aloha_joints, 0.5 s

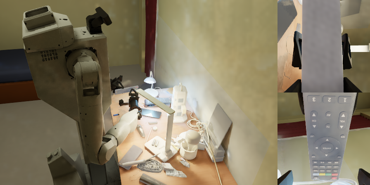R joints 6 -20 41 99 82 34 -20, 357 154 146, 24 95 19, 0 -20 98, 71. L joints -48 41 7 -122 99 37 19, 296 205 160, 53 -83 -18, 0 -21 98, 45. Camera -140 -1201 1141, 31 77 -56, 93 -37 0
[-0.830, 0.710, 0.115, -2.126, 1.736, 0.652, 0.324, 0.50, 0.106, -0.343, 0.714, 1.721, 1.425, 0.596, -0.352, 0.79]

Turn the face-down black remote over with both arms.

[-0.831, 0.712, 0.122, -2.124, 1.738, 0.652, 0.323, 0.33, 0.078, -0.311, 0.741, 1.702, 1.422, 0.572, -0.330, 0.79]
